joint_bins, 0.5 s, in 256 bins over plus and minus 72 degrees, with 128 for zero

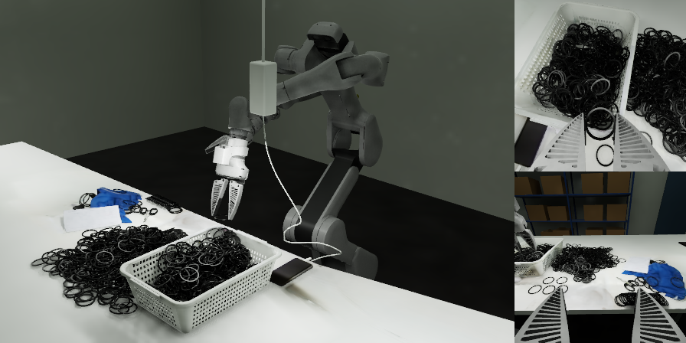R joints -128 3 8 -164 6 -18 5, 335 -260 217, 92 0 -38, -1 -100 -2, 119. L joints -54 21 120 -83 -165 9 61, 653 79 173, 40 10 -91, 23 -97 -1, 51. Camera 1743 1194 879, -70 -62 -34, -66 75 0

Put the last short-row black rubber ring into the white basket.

128 128 128 128 128 128 128 253 130 132 130 140 129 131 126 96
